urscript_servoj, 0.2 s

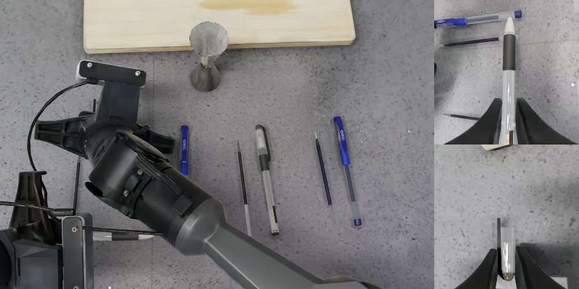R joints 50 128 -110 -19 44 66, 404 114 15, 51 26 -82, -2 -95 -31, 14. L joints -21 72 -46 -30 44 91, 249 121 70, 30 -46 -83, -94 -1 -34, 10. Camera 154 5 718, 30 -6 -95, -2 -100 6
servoj([0.8704, 2.2355, -1.9198, -0.3278, 0.7755, 1.1494]) # right
rq_move(219) # right
servoj([-0.3649, 1.2600, -0.8107, -0.5198, 0.7696, 1.5817]) # left
rq_move(229) # left

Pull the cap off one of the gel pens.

servoj([0.8786, 2.2313, -1.9289, -0.3467, 0.8025, 1.1432]) # right
rq_move(184) # right
rq_move(255) # left
